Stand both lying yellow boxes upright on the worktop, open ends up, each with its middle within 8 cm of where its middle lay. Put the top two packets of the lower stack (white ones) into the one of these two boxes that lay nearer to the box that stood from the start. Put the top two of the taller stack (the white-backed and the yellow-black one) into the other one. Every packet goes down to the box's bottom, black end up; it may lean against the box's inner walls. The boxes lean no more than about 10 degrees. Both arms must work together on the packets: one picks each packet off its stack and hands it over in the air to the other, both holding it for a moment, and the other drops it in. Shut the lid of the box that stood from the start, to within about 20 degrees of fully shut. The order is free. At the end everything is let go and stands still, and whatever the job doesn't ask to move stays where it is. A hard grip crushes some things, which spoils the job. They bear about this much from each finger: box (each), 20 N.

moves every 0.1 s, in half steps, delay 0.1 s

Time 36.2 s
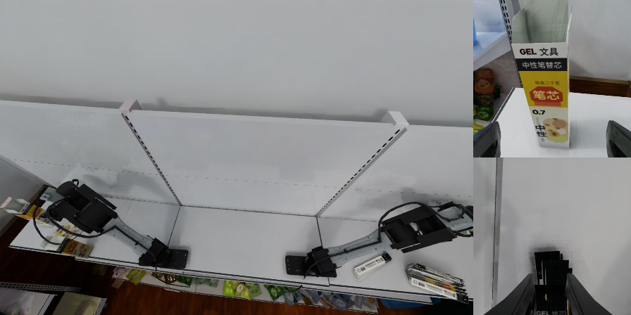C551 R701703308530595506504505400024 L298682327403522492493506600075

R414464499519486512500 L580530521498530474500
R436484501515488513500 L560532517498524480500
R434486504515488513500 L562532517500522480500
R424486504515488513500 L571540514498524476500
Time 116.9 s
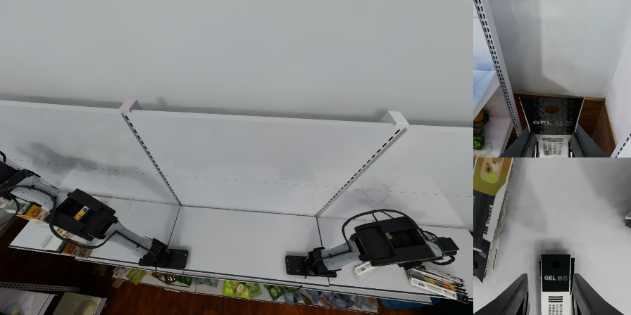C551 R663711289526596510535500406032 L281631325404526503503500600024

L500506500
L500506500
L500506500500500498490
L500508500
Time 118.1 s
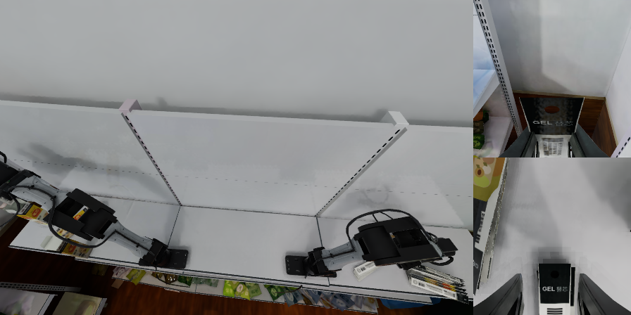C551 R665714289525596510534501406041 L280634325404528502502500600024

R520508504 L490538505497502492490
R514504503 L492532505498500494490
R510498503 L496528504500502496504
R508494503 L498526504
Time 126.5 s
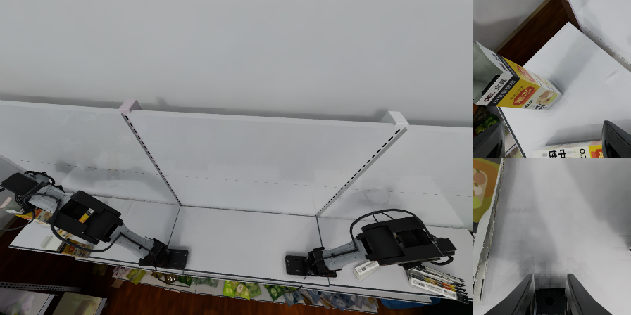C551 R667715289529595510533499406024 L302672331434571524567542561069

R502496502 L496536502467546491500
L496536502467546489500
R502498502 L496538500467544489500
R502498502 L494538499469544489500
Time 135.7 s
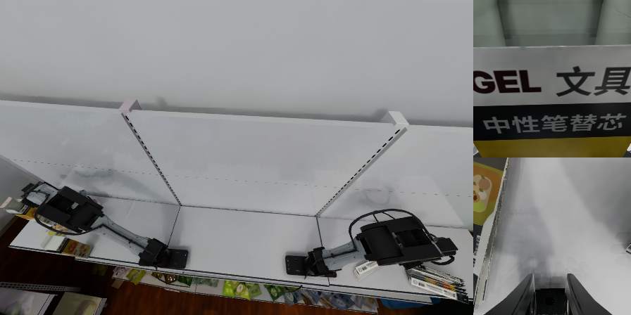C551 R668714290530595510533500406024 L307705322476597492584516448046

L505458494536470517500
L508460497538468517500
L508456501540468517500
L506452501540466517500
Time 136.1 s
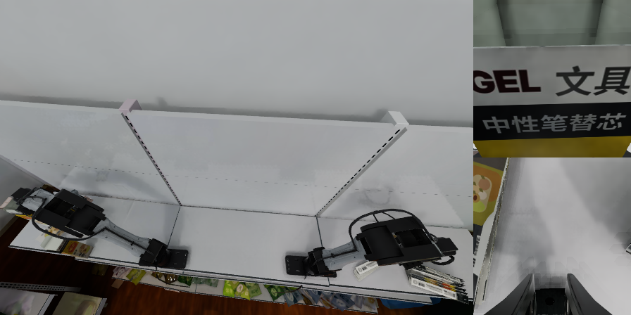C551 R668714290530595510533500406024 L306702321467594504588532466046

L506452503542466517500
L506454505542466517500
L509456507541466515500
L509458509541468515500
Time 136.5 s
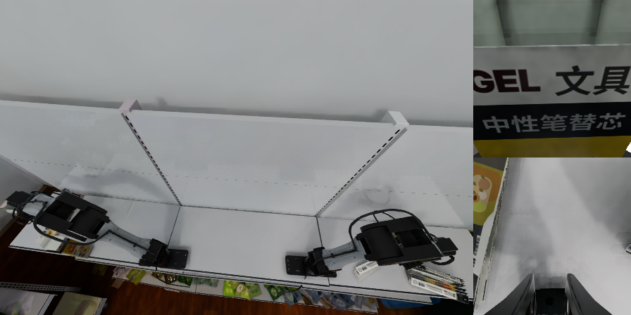C551 R668714290530595510533500406024 L304696321456588516588546489046

L509458509543468514500
L511460509543468514500
L511460509543466514500
L511462511543466514500
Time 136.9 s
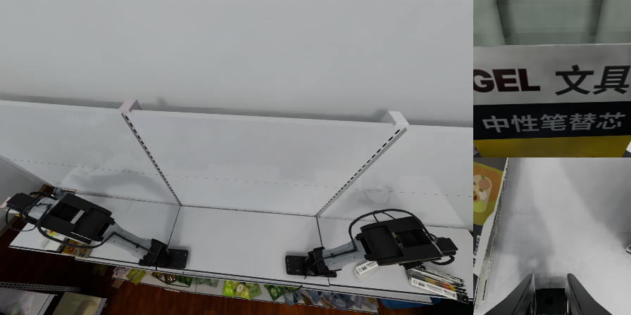C551 R668714290530595510533500406024 L303692323444579525583555513046

L509464511543468512500
L511466513543468512500
L511468515545470512500
L513470515545470512500
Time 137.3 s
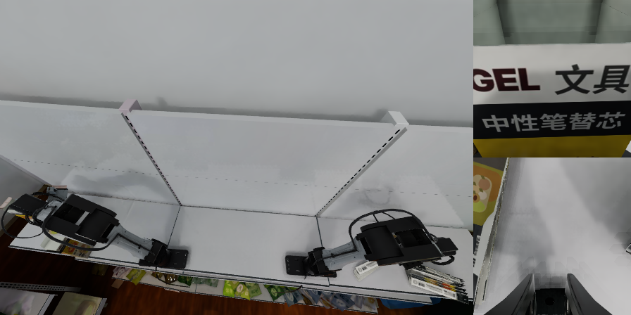C551 R668714290530595510533500406024 L301688324431566530571557542046

L515472517545470510500
L518476519545470510500
L515476517543470512500
L517480509543468510500
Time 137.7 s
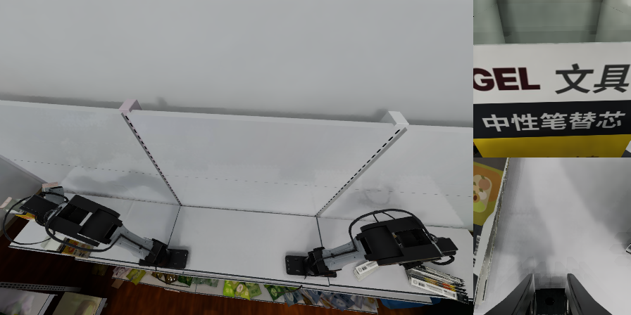C551 R668714290530595510533500406024 L301685328422552534560550563046

L516484505543466510500
L516486501543466510500
L518488497543466510500
L519494492543466510500
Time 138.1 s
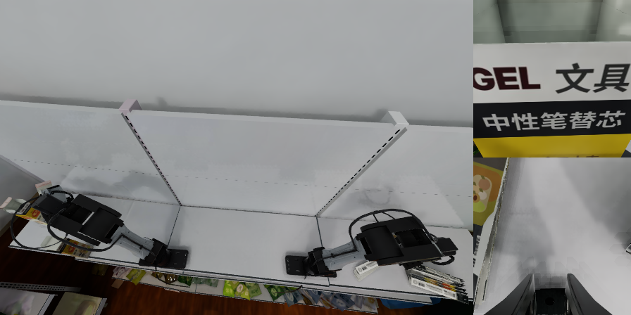C551 R668714290530595510533500406024 L301684329414540532548540578046

L519500488543466510500
L523508486543466508500
L523520482541466505500
L524536480540466503500
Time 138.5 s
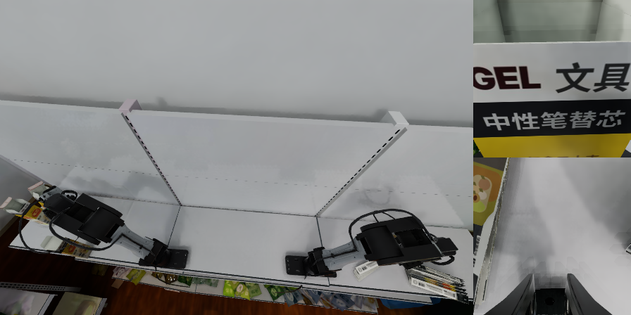C551 R668714290530595510533500406024 L303681329406523525530521593046

L526544476538468501500
L526552476532472499500
L524552476526476498500
L519542482516482497500
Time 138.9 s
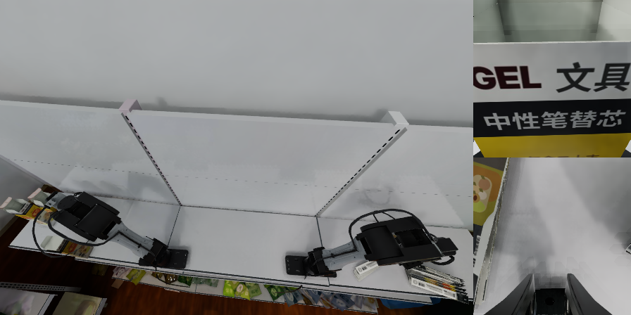C551 R668714290530595510533500406024 L304686326403517517518506598046

L517538487510488497500
L515530491506492500500
L517534493502494498500
L518534495500496496500
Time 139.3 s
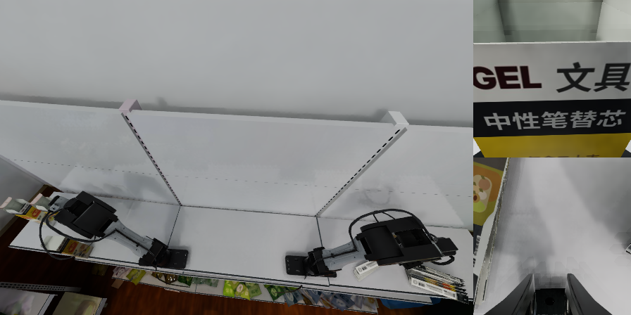C551 R668714290530595510533500406024 L305689325402516515515502599046

L518530497
L516528497
L516528497
L516526497
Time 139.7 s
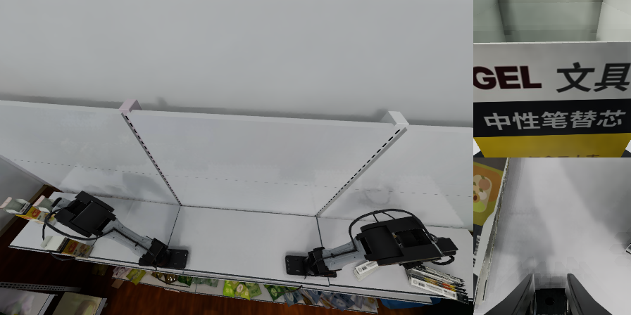C551 R668714290530595510533500406024 L305692325402516515515502599046

L516522497
L516518497
L518518497
L518516497
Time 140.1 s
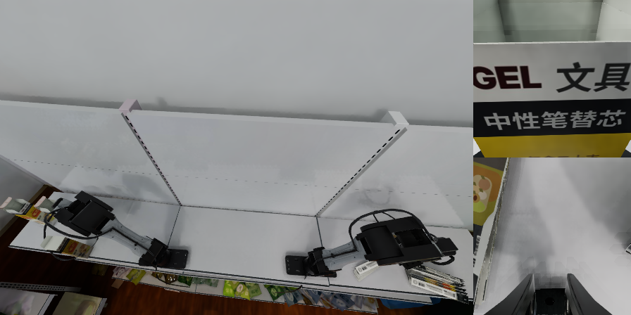C551 R668714290530595510533500406024 L305692325402515515515502599046

L518516497
L514516497
L512516497
L510516499
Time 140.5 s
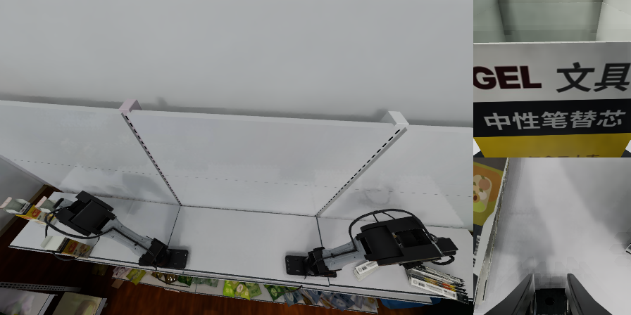C551 R668714290530595510533500406024 L306692325402515513514501599046

L508514499
L506514500496500494500
L506514500
L504510502
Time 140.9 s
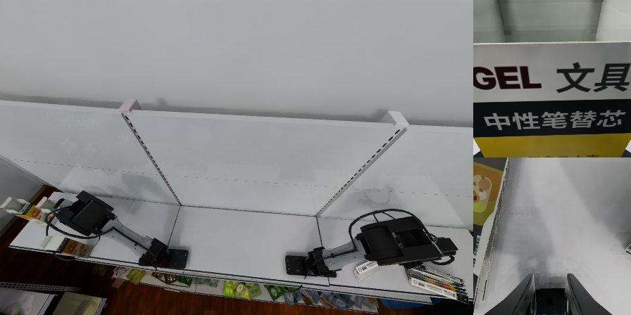C551 R668714290530595510533500406024 L306692325402514513513501599046

L504510502
L502510502
L502510500
L502508500
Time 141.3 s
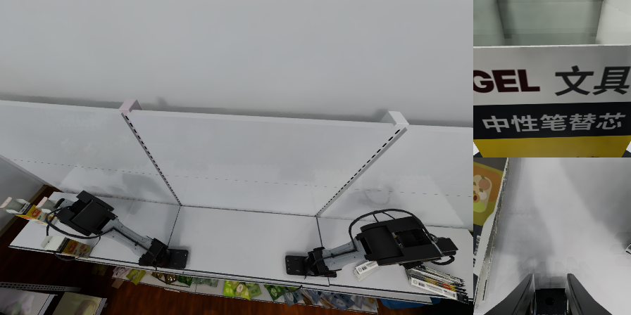C551 R668714290530595510533500406024 L306692325402515512513501599046

L502508500
L502508500
L500508500
L500508500
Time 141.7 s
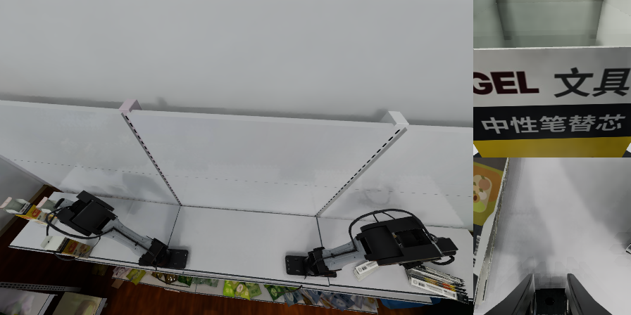C551 R668714290530595510533500406024 L306692325402515512513501599046

L500508500
L500508500
L502508500
L500508500
L500508500
L500508500
L500508500
L500508500498500498526
L500508500498500498526
L492482503505500508513
L482452505509500515500
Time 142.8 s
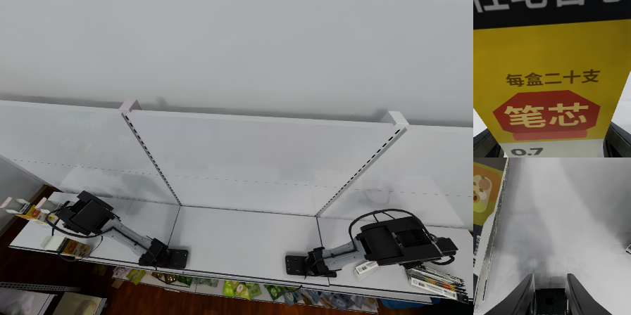C551 R668714290530595510533500406024 L309700324404524512513505599071

L482452503509500515500
L484458503507500513500
L490462503507500509500
L500472500505500508500
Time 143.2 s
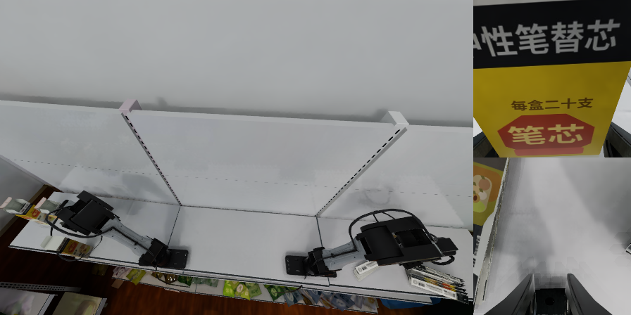C551 R668714290530595510533500406024 L308697324403520512513504599071

L522470496504500506500
L540466493
L553466492
L552474494
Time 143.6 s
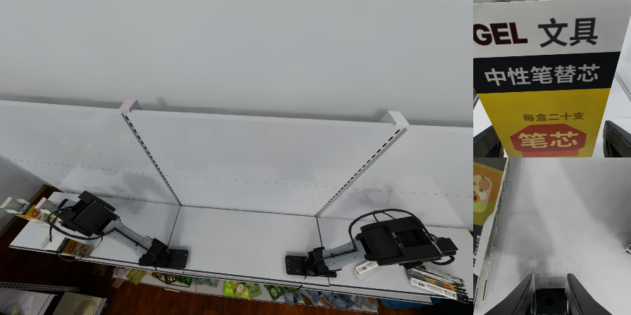C551 R668714290530595510533500406024 L311692325402516514515503599071

L545484490
L539494487
L533498487500496496500
L525502490
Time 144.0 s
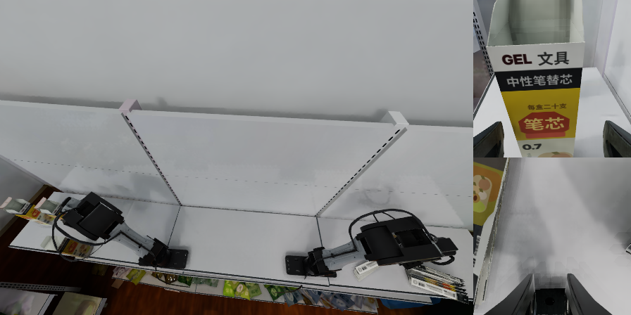C551 R668714290530595510533500406024 L317688324402515515516503599071

L523502490
L525502488500496496500
L527500488
L525498488
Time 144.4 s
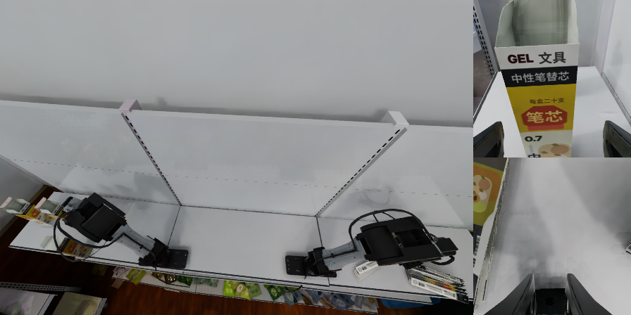C551 R668714290530595510533500406024 L319687324402515515515503599071

L523502490
L519508490
L515510491
L513512489500496496500
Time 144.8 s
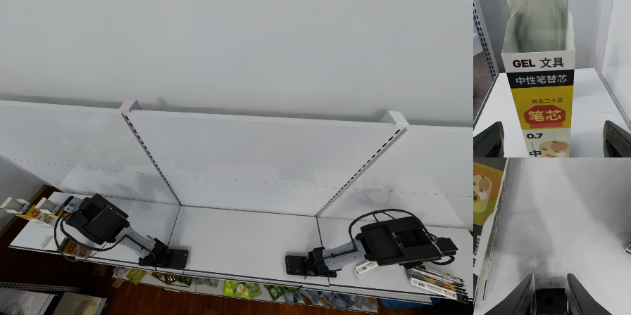C551 R668714290530595510533500406024 L320686324402515515515503599071

L511510491
L511510491
L511508491
L509506493
L506504496
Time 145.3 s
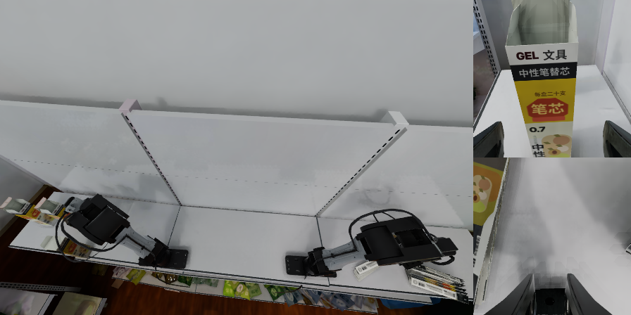C551 R668714290530595510533500406024 L322687323402516514514503599071

L502504498
hold
hold
hold
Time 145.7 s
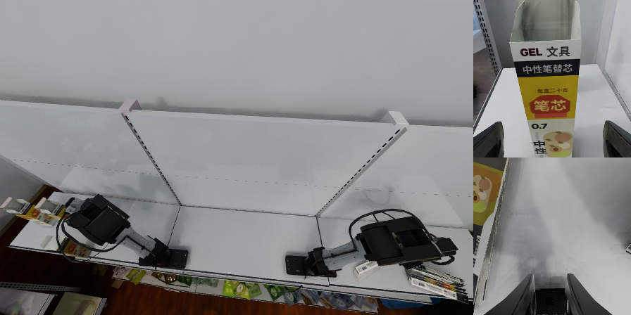C551 R668714290530595510533500406024 L322687323402516513514503599071

R500492500 L508502503500504496500
R502486502500500496500 L515504507500508494500
R489470513504502496500 L533502515499516490507
R478456524507504493500 L548502524499524486507
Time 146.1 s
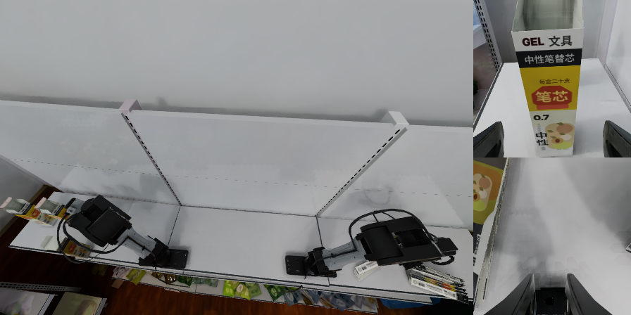C551 R668712290531594510533500405024 L326689322404523515516504599076

R455454536514506499500 L557502531499530484500
R434466548517508507500 L559502535501534484500
R424482549519508512500 L557504535501534486500
R420486549519510514500 L557506535501534486500
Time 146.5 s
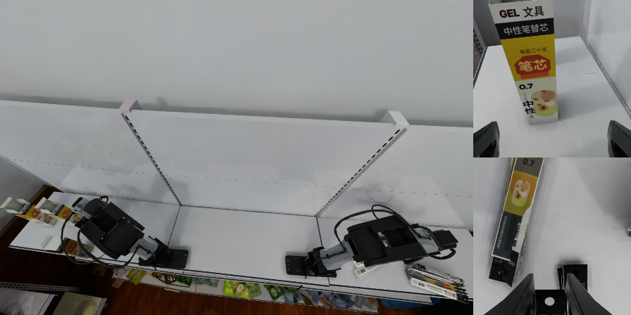C551 R660703296532593516531506405024 L335691325410533527530504595077

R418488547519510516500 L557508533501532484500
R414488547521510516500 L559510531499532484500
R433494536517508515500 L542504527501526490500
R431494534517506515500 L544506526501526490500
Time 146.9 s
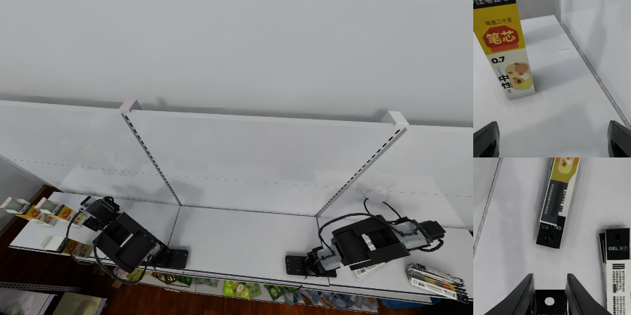C551 R650699302529593522527514405024 L343692327416540536540502592077

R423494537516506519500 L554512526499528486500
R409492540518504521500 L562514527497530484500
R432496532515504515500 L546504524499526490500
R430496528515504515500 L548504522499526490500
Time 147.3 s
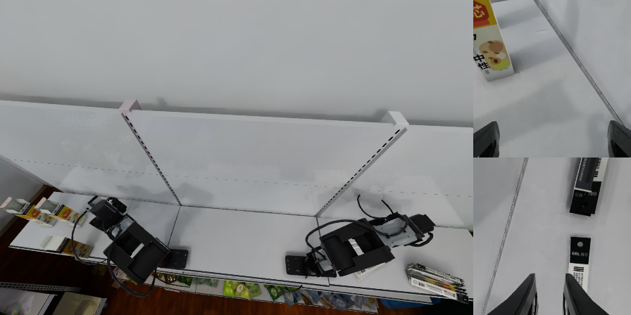C551 R640695307525593528526522406021 L351694329424548544549499587077

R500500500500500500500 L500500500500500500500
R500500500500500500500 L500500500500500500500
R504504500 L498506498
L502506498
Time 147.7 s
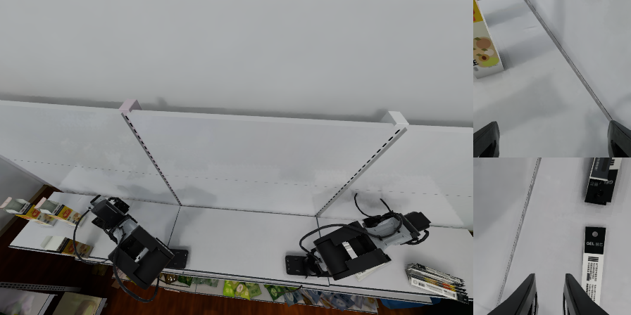C551 R638694309524592530525524406021 L353694330426550546552498586077

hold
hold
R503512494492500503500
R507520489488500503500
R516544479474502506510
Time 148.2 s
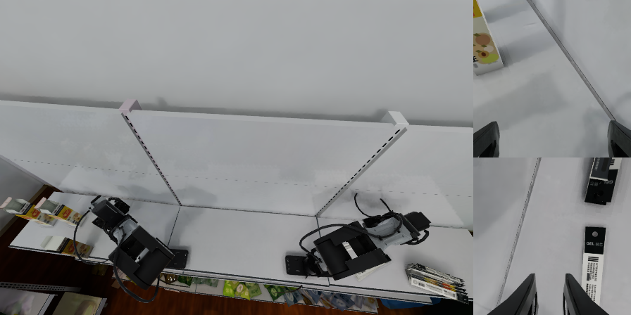C551 R638696308523593528524522406024 L354694330426550546552498586077

R524558472466502507510
R522546476470502504505
R520540476472502502500
R523534482476500500500
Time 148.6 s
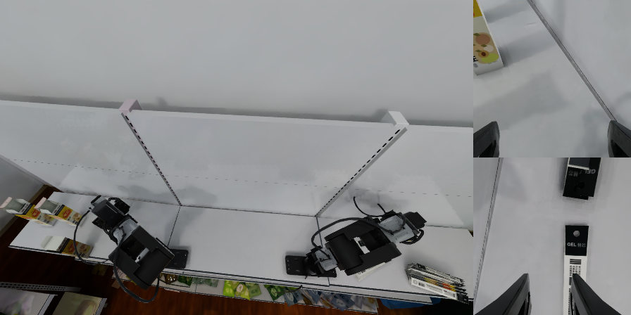C551 R640704305519597514523510403031 L354694330426550546552498586077

R521538482478500502500
R515530485480502502500
R513524489486500499500
R511522493490500499500
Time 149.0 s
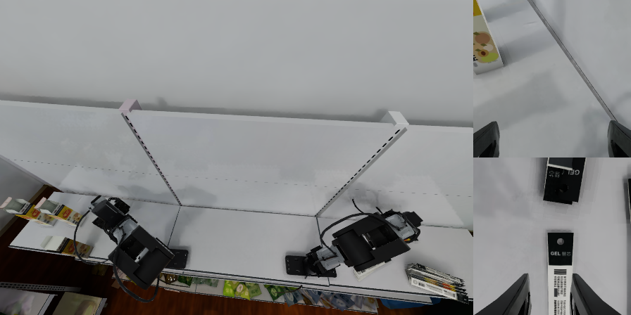C551 R642708303518598507522503403031 L354695330426550546552498586077

R508524495492500499500
R501528494492500501500
R496528494492500503500
R489532491493500507500
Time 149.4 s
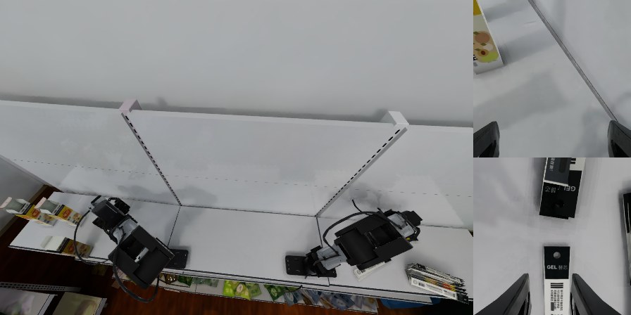C551 R645709303521598506522501403031 L354695330426550546552498586077

R487536491495500506500
R485532491495500506500
R483528489495500506500
R483526491495500506500
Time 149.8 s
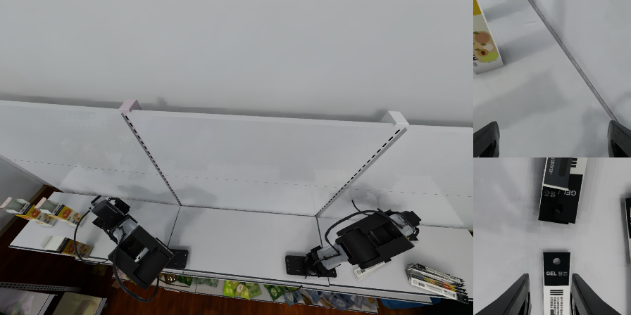C551 R645710303521598506522501403031 L354695330426550546552498586077

R483524491495500506500
R483524491495500506500
R483524491495500506500
R487520493495500506500
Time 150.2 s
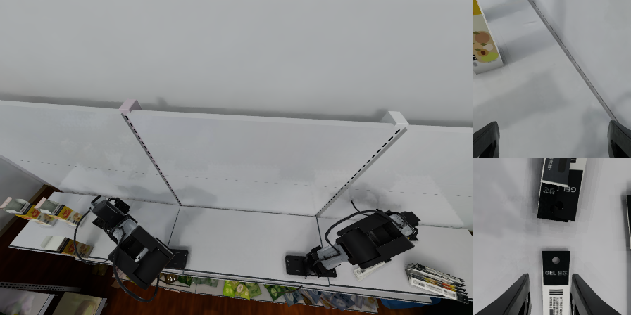C551 R644712303520598505522500403031 L354695330426550546552498586077

R494510497
R498504498
hold
hold
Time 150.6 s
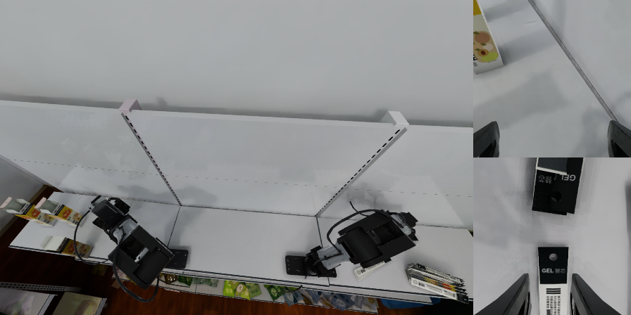C551 R643713302518598503523499403031 L354695330426550546552498586077

R500504500
R502506500
R508514501500500500512
R510516501502500500512
R508516499500500500506
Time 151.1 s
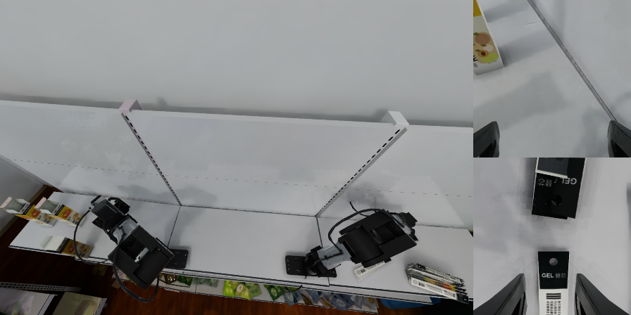C551 R645715303519598503523499403042 L353694330426550546552498586077

R506516498
R508516499
R506514498
R504510498
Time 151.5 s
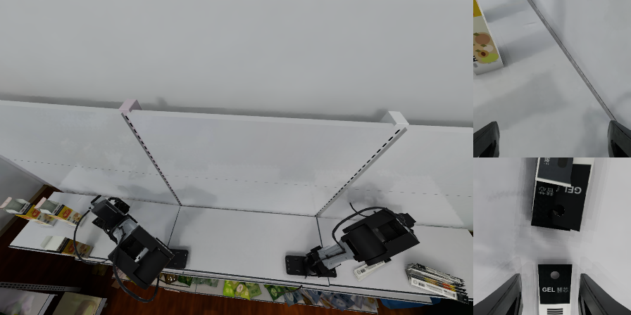C551 R646718303519598503523499403042 L353694330426550546552498586077

R502508498
R502506498
R502504496
R502502496
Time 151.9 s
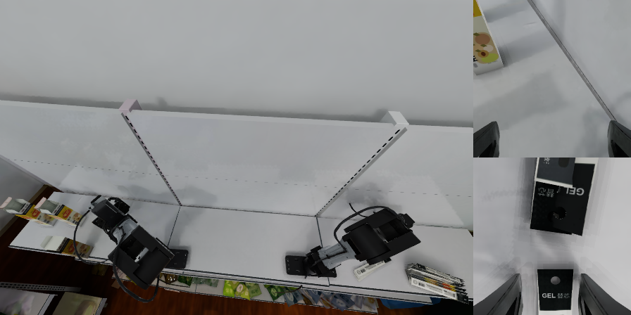C551 R646718303519598503523499403042 L353694330426550546552498586077

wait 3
R502500496
R501500494
R503502494
R501506494
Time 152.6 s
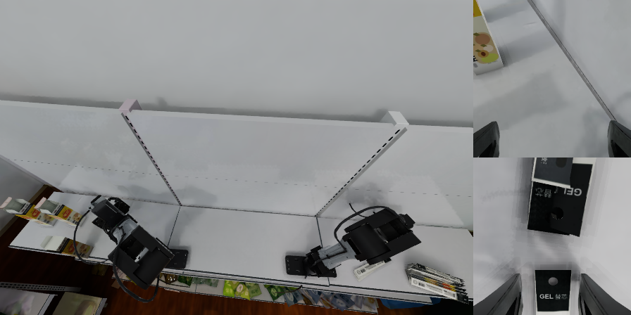C551 R646719302519598503523499403042 L353694330426550546552498586077

R500510496
R498512498
R498508498
R498508498
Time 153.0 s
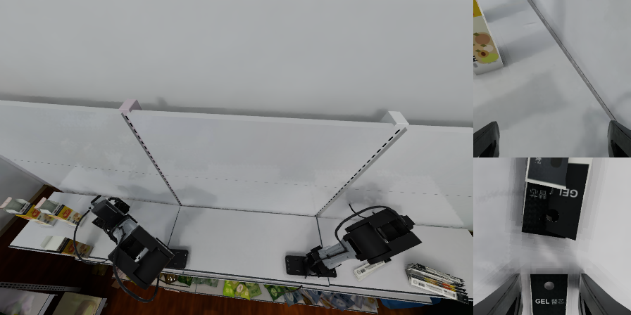C551 R646720302519598503523499403042 L353694330426550546552498586077

R498508500
R498508498
R496508498
R496508498
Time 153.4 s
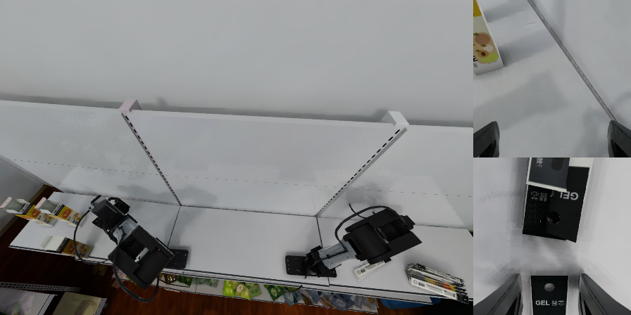C551 R647720302520598504523499403042 L353694330426550546552498586077

R496508498
R496508498
R496508498
R496508498
R496508498
R496508498
R496508498
R496508498
R496508498
R496508498
R496508498
R496508498500502504478
R496508498500502504478
R494508497500502504489
R492504495
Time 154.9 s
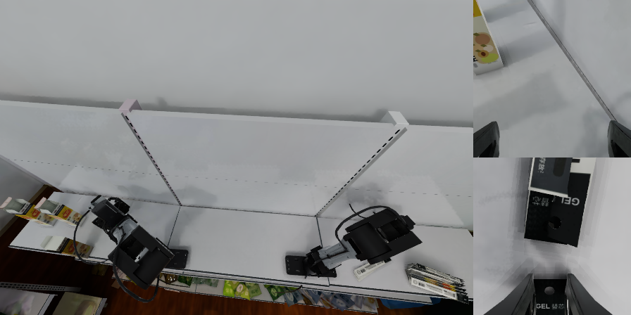C551 R647720303520598504523499403024 L353694330426550546552498586077

R492504495
R492504497
R492504497500502504507
R492504497
R492504497
R492504497
R494498497
R498492498500502500500
R504482500503502494500
R508470501505502490500
R508466501505502490500
R513460507505500488500
R515464509505500488500
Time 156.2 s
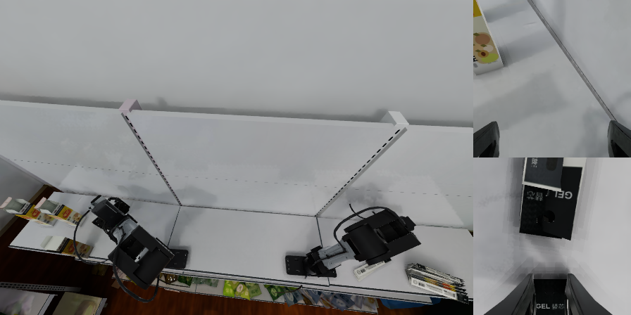C551 R647719302521598505523500403024 L353694330426550546552498586077

R513468509505500490500
R511472507503500492500
R511474507503500492500
R513474509503500490500
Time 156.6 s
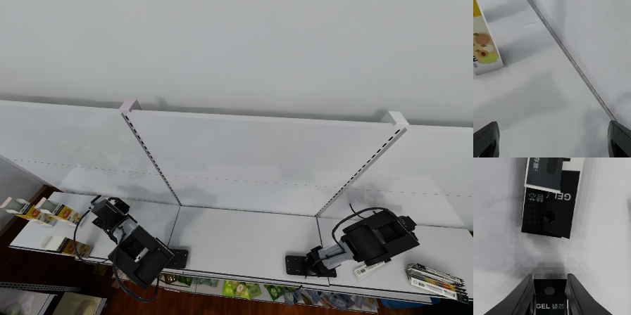C551 R647718302522597505523500403024 L353694330426550546552498586077

R513472509503500490500
R511478507503500492500
R508486505
R506492503
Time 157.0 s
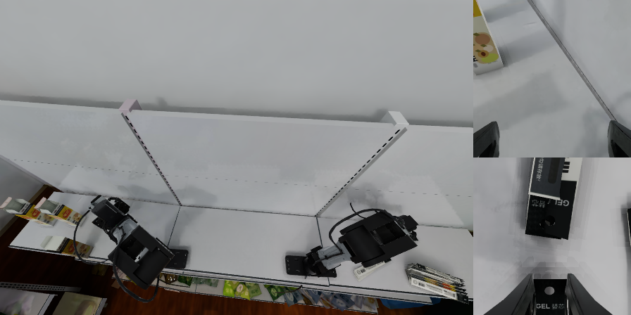C551 R647715302525597506523500403024 L353694330426550546552498586077

R506494503
R506494503
R506494503
R506494501
R506494501
R506494501
R504496502
